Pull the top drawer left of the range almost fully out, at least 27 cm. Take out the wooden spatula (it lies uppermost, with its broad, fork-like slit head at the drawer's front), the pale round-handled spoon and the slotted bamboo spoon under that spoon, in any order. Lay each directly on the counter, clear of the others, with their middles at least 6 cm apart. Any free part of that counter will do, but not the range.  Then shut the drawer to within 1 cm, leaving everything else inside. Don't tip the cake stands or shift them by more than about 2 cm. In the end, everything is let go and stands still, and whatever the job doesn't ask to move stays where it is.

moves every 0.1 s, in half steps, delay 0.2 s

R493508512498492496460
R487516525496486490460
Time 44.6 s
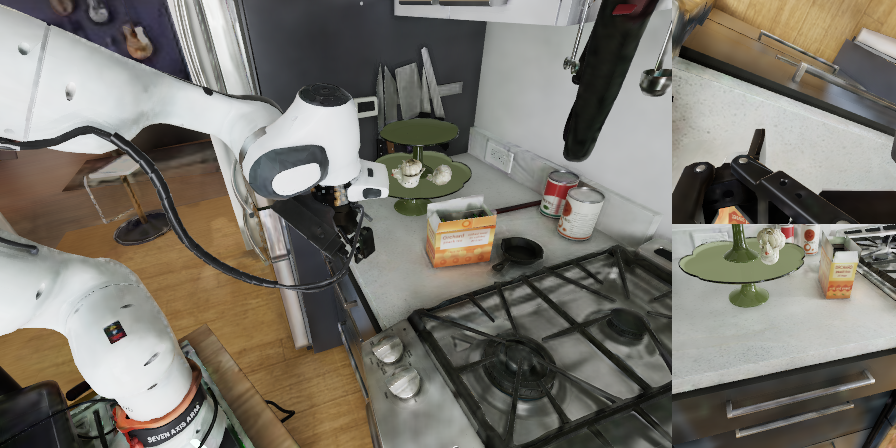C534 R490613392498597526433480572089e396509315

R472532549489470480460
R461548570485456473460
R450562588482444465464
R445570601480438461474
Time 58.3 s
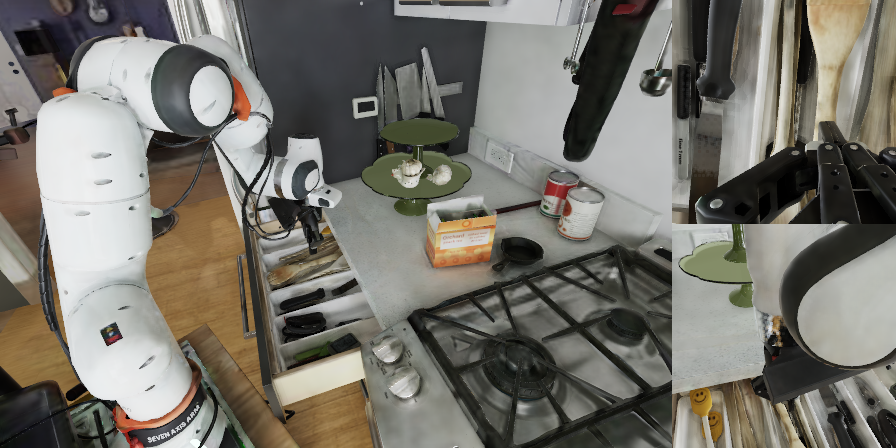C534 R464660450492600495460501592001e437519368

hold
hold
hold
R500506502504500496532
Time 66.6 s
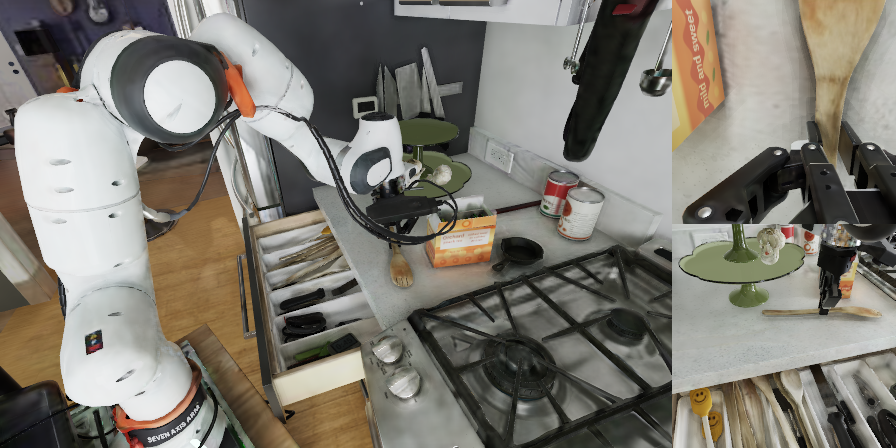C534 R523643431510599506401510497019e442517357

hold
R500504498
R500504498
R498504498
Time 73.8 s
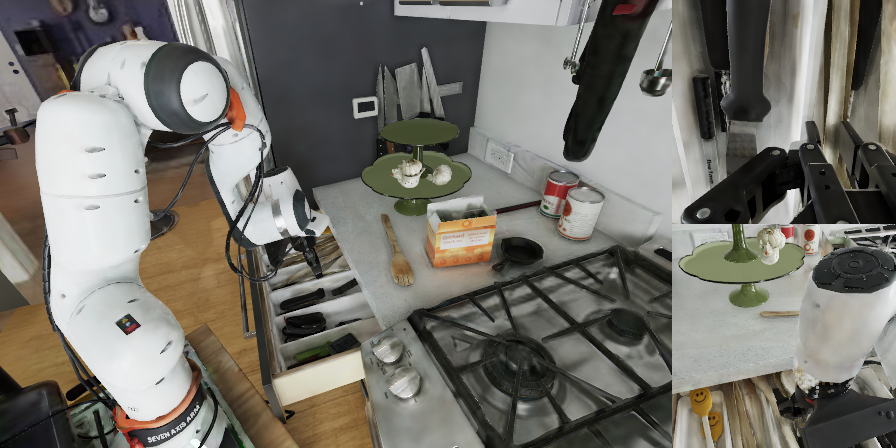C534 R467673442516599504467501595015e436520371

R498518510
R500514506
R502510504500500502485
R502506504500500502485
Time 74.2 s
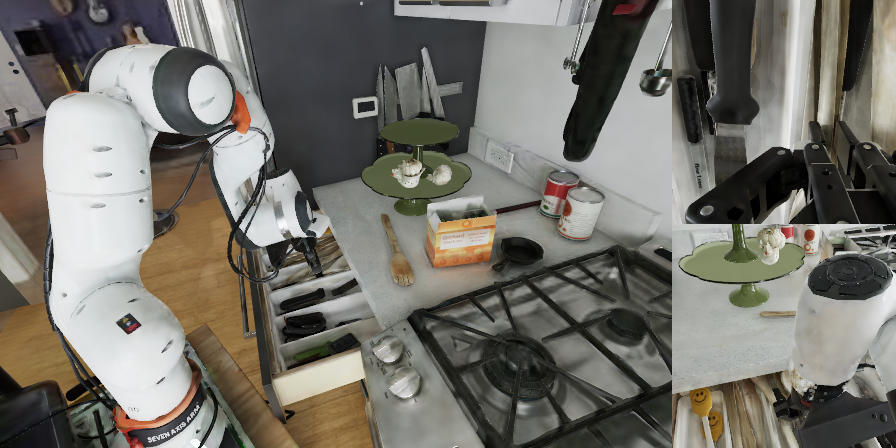C534 R467675443515599505467501595015e436521373

R502506504500500502488
R502504504500500502489
R502488504500500502489
R502470502
R500458500492500510490
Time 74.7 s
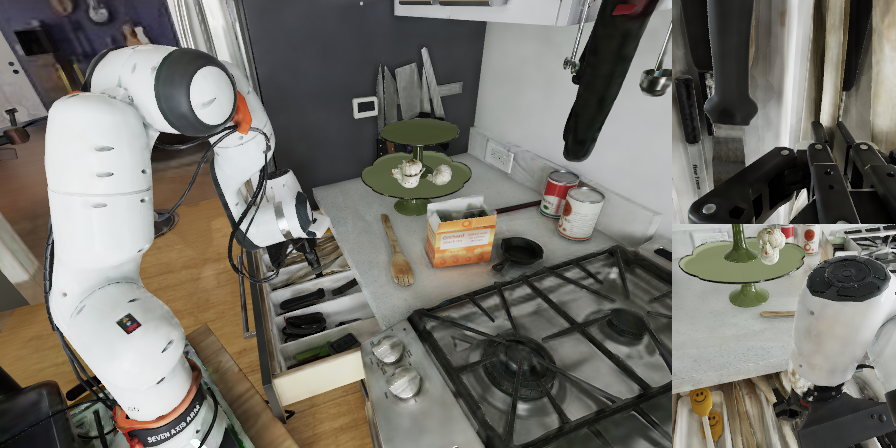C534 R467675443515599505468500595012e437521373

R498446496485500519490
R500438490477500527490
R500436490474498533490
R497438488470498537490
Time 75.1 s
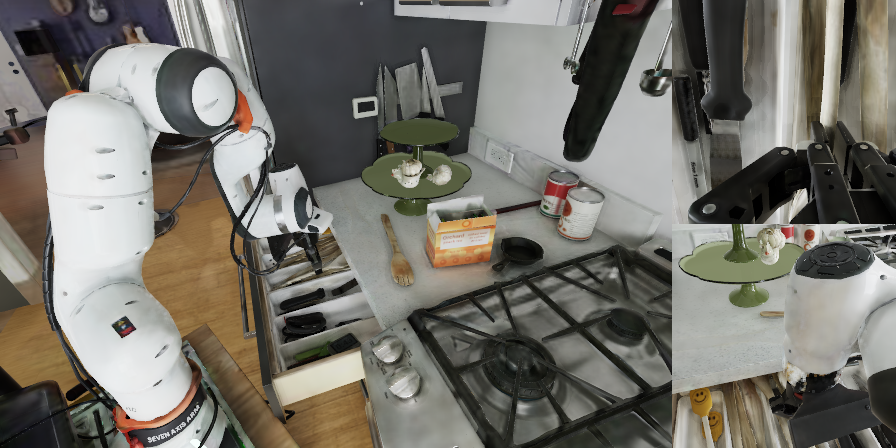C534 R467671444507600500470502595012e438521371

R494442490470498541490
R490452494474498539490
R488462499478498535490
R488480503485498527490
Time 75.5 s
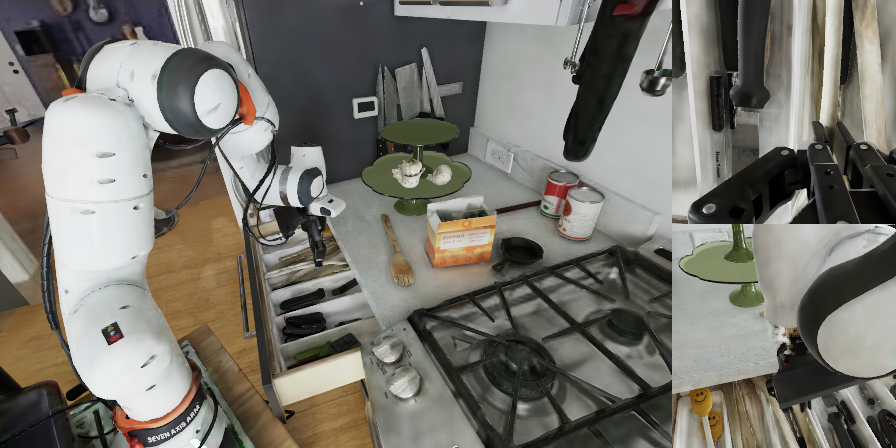C534 R468663443491598485470512595012e440520369

R488490503493498518490
R486494503497498514490
R486492499498498510490
R486490499498498510490
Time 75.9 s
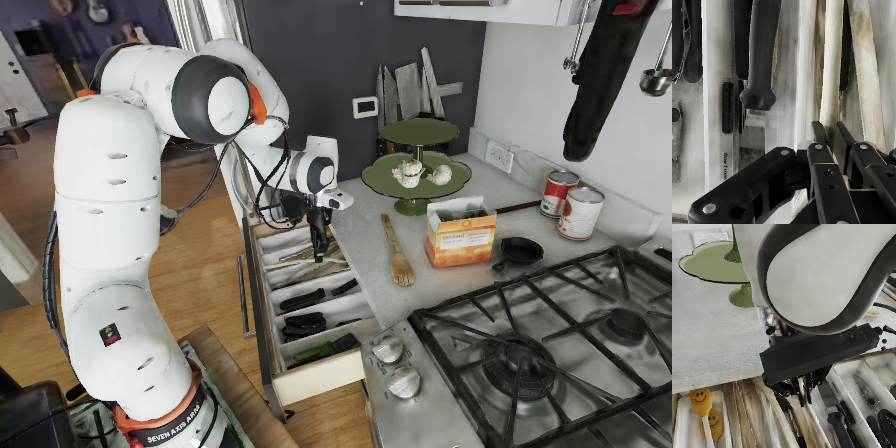C534 R468661443483596480469515594012e442522370

R488488497498498508490
R492488498498498506490
R496492498
R498496498
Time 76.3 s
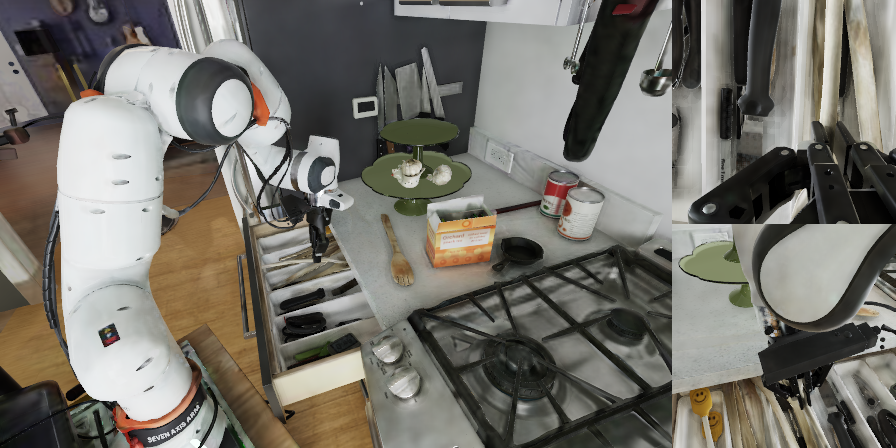C534 R466661443481596479468514594012e443523371

hold
hold
hold
R482496495500490500490
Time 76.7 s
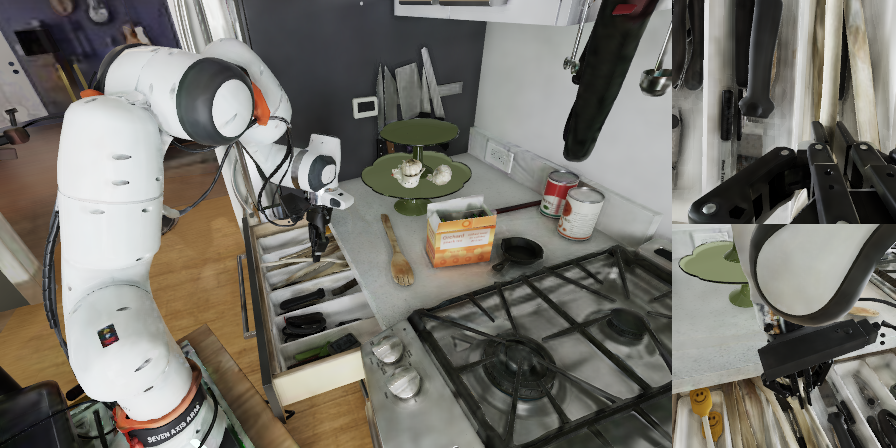C534 R466660443480596479468514594012e443523370

R464490492500478500490
R431480483500458500490
R409472474500442498490
R408452468500430494490
R420436468501422488490
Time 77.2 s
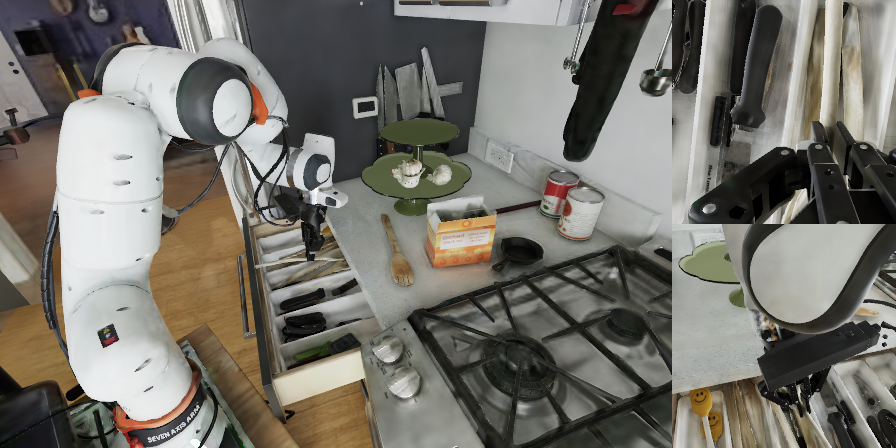C534 R458659444479595476453511587012e440521370

R453416474507420482490
R481404481513418477490
R507396488517420475490
R524392495519420473490
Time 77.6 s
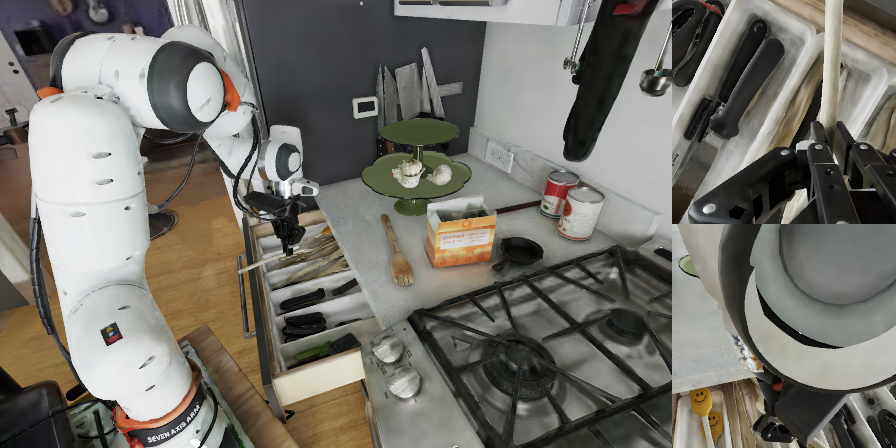C534 R446650444491596474423510563012e431516366

R537404510519424475490
R543416526519430477490
R563442557515440483490
R580464584514450489490
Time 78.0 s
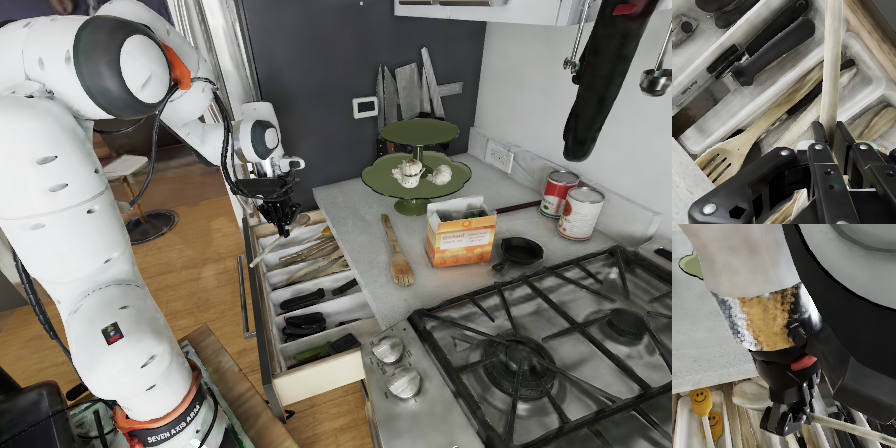C534 R449635446507598481406513531012e421511359

R601484615510456496490
R615498641510458500490
R621512655508458504490
R622520661506460504490
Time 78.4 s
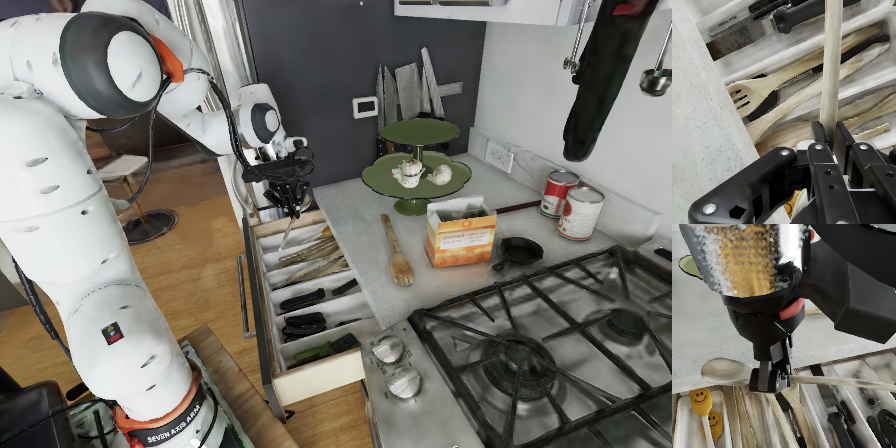C534 R460628457514598489402515508012e424512360

R618524661504460504490
R613526659502462504490
R586552626500470502490
R561578597500478500490
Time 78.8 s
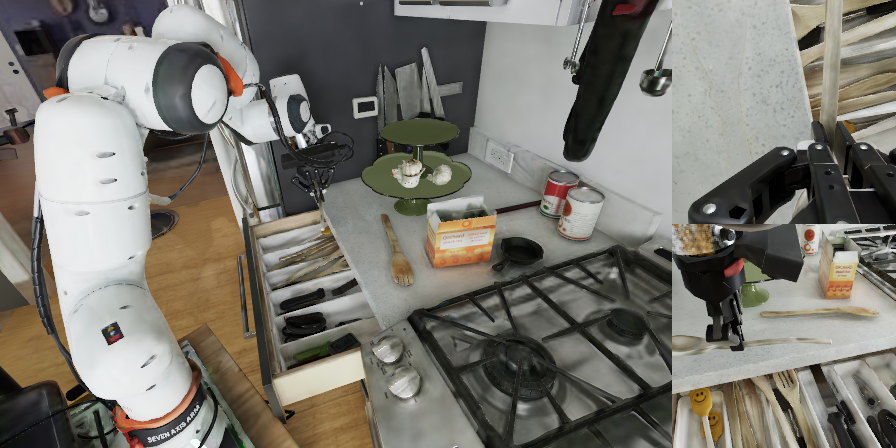C534 R477629477512599495401512489012e437521372

R533580563498488496490
R516568541498492494490
R509542530500494492490
R509522526502496492490
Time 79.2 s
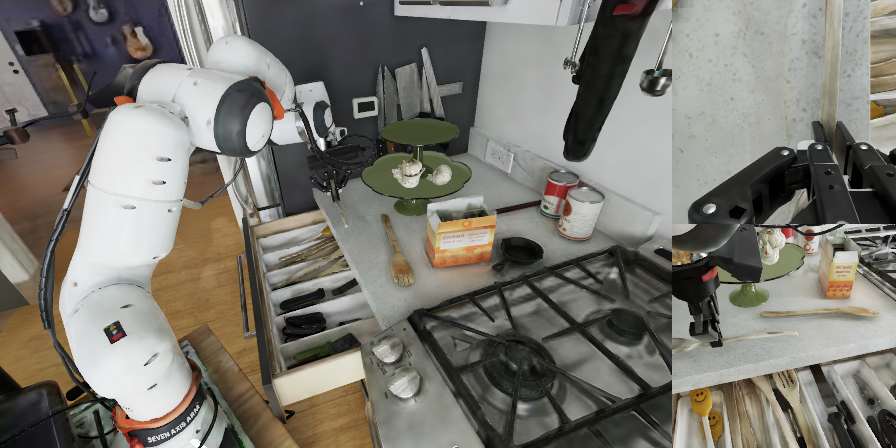C534 R484640486509599495402508482012e446531380

R511508522504496492490
R511504520504496492490
R509504518504496492490
R509506516504496492490
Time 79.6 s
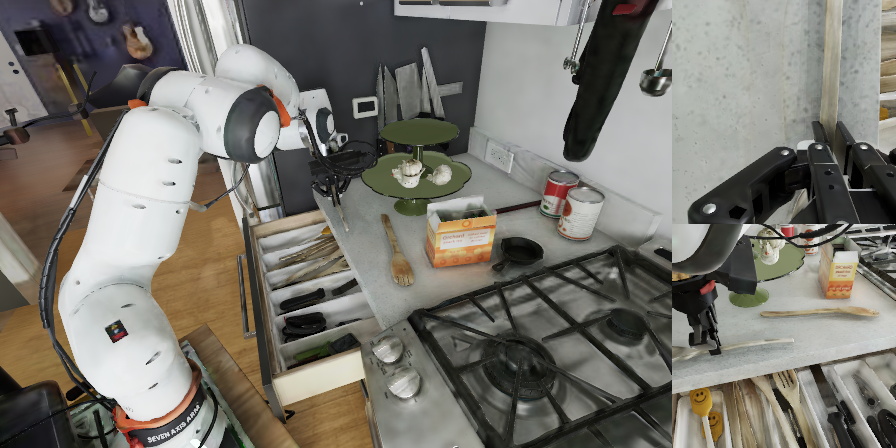C534 R484642487509599495402508481012e447534383

R509506516504498492490
R509506516504498492490
R507506516504498492490
R503504512502498494490
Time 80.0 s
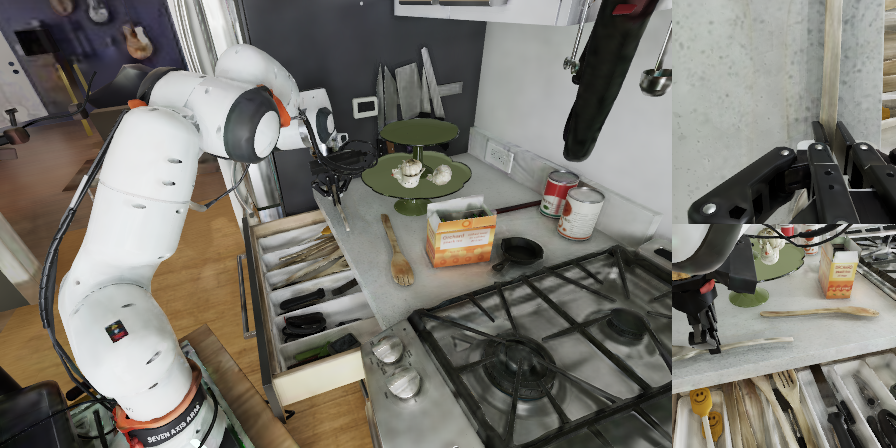C534 R485642488510599495402509480012e447534383

R500504508
R502502504
hold
hold
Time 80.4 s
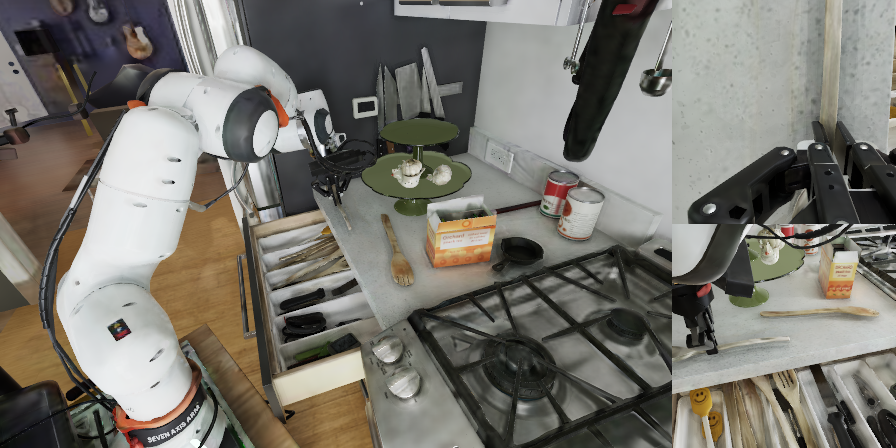C534 R485642489513599496403512478012e446534384

hold
hold
hold
hold
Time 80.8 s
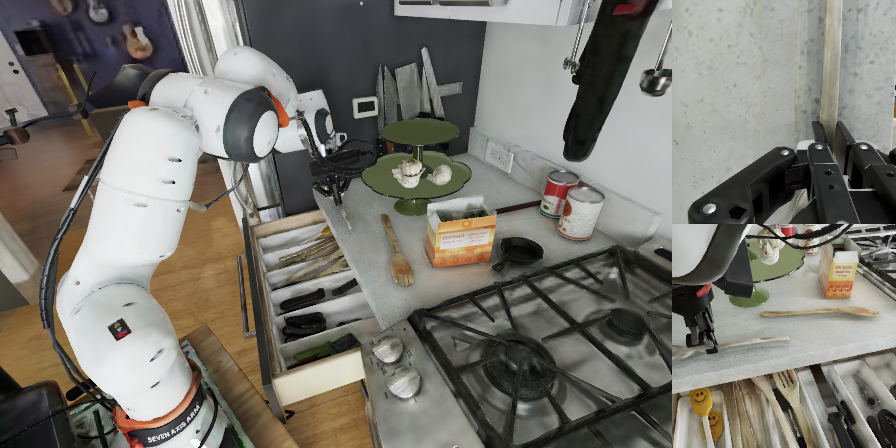C534 R485642490513599496403512479012e446535384

R498498500500500500516
R498498500500500500516
R498480498500500500516
R496460498500500500507
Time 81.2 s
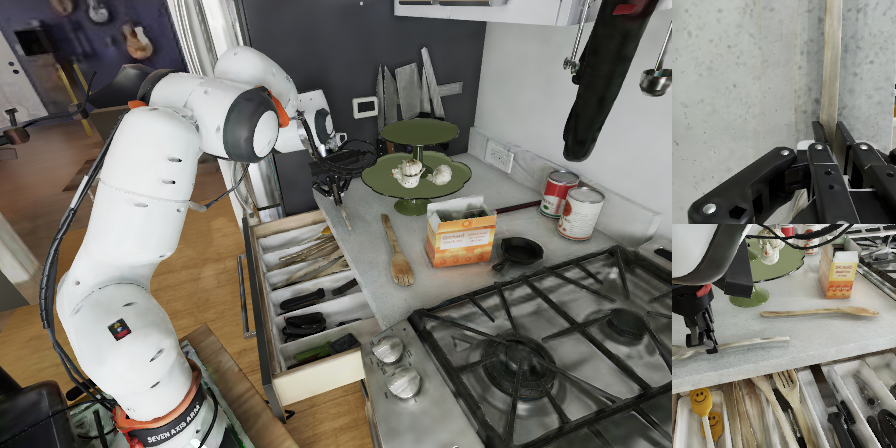C534 R485642490513599496403512480021e446534384

R487442481502512502500
R478430457500524502500
R458444420502546504500
R443464387502562506500
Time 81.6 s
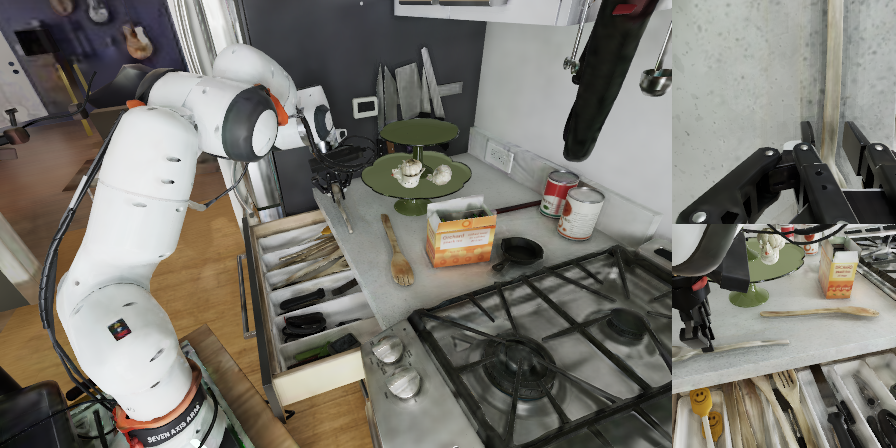C534 R486638491514599498402514484028e445532382

R433486359502574506500
R433498347504578504500
R433504341506582504500
R432504339508582502500
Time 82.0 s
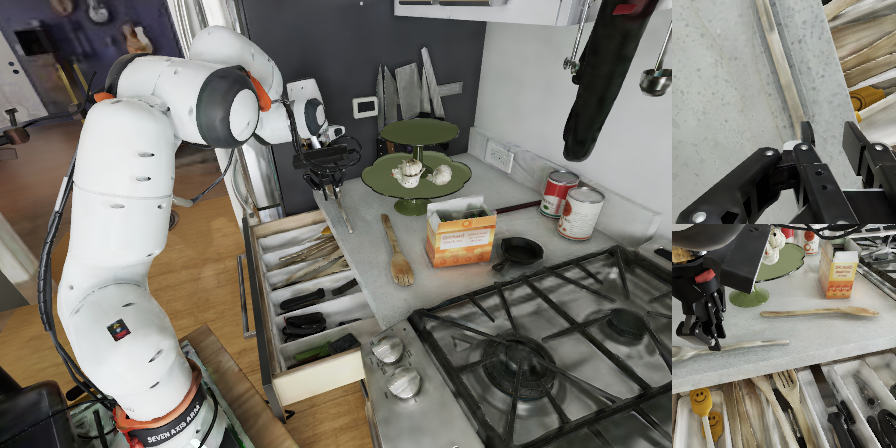C534 R479634480511599496402511517028e439524376

R437510343508582502500
R441516347510584502500
R456534362506582496500
R468550377502580490500
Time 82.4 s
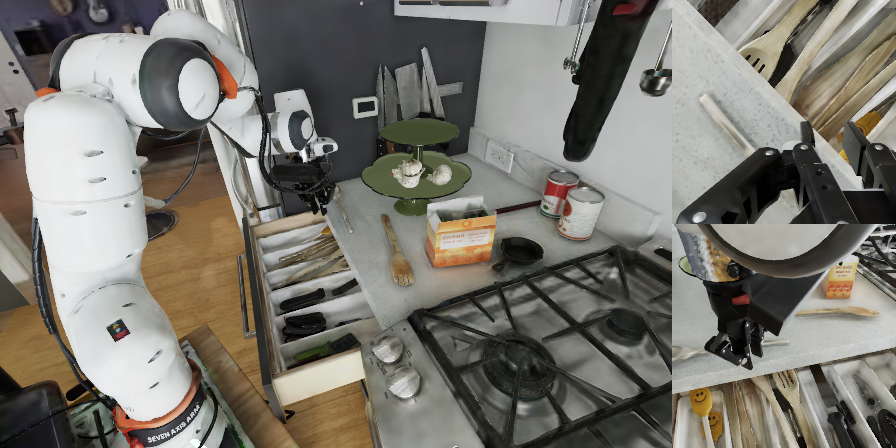C534 R470637463508600496417509556028e431516367

R487580402495576482500
R505604426491574476500
R512624449491556480500
R511638469493540486500
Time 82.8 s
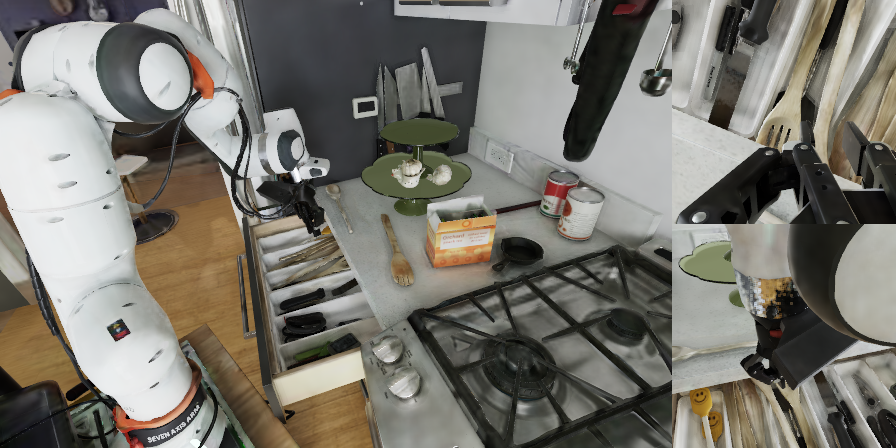C534 R468646449514599490447516583028e429514364

R509624484496524494500
R508604492498512498500
R506562500498506500500
R504528502
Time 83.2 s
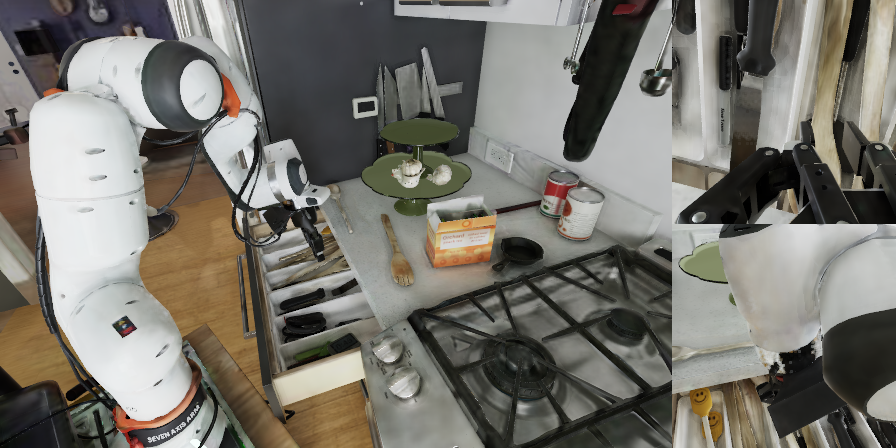C534 R469665445517597485462520590028e434519371

R502506502
hold
R502496496
R502498494
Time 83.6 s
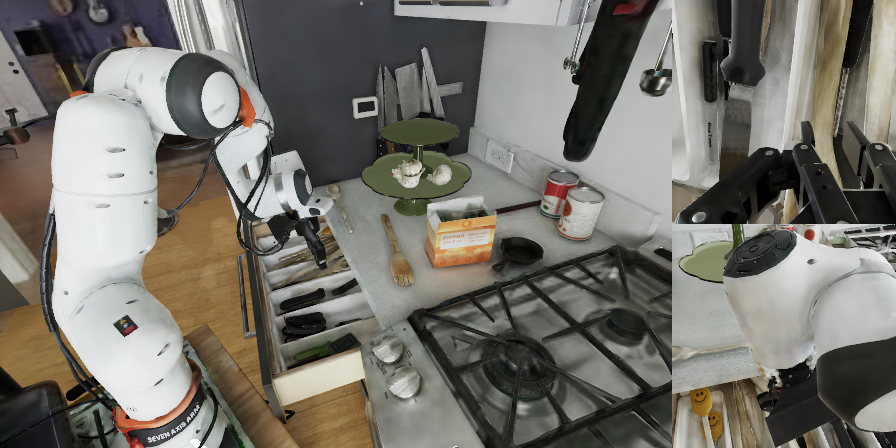C534 R470669446517597485463520591028e437522375

R502498492
R500498494
R500498494
R498498494
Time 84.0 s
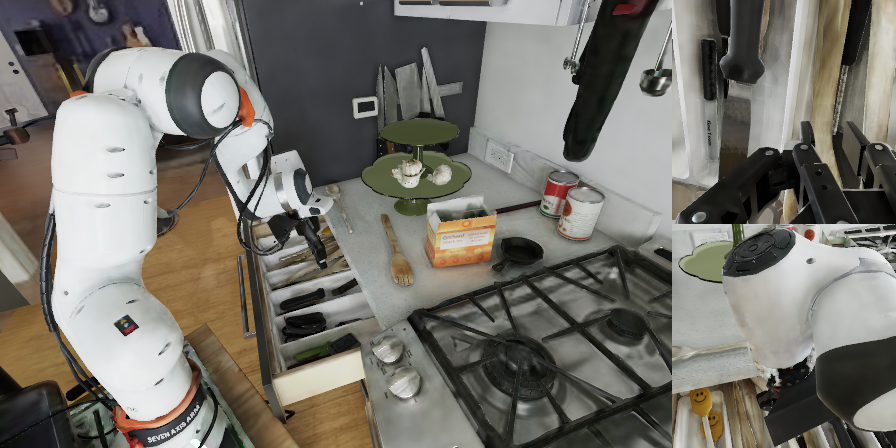C534 R470669446517597485463520591028e437522375

R498498494
R498498494
R500498494
R499508488498502500500
R501516484498504500500
R499530486
R500542492
R496550500
R496554508
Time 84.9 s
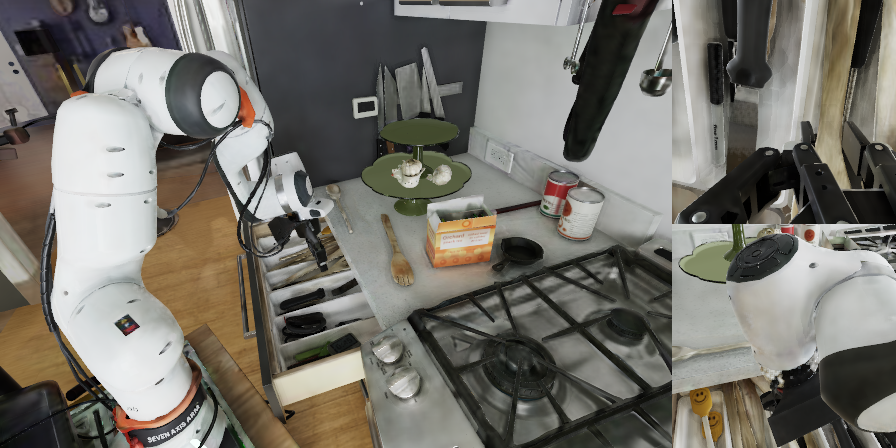C534 R471671443518597483465522591028e437523375

R497544514
R499532516
R499534516506500504500
R499534516506500504500
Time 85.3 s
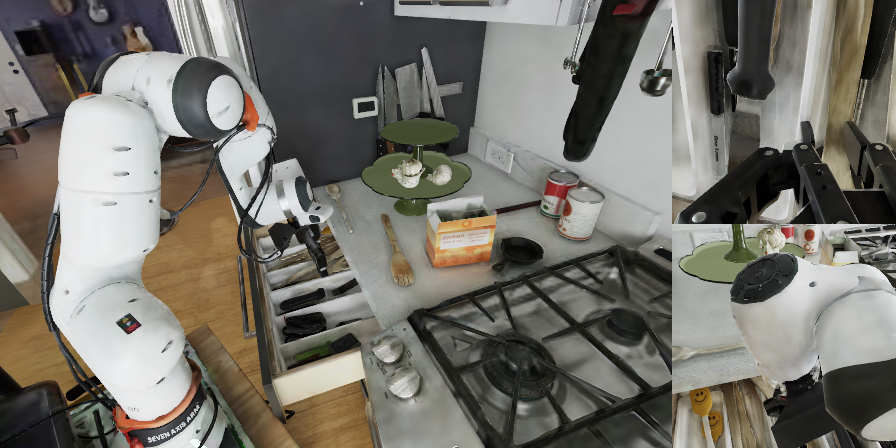C534 R470674442518597482465524591028e437524377

R499534516506500504500
R497536516506500504500
R497536516504500504472
R497534516504500504473
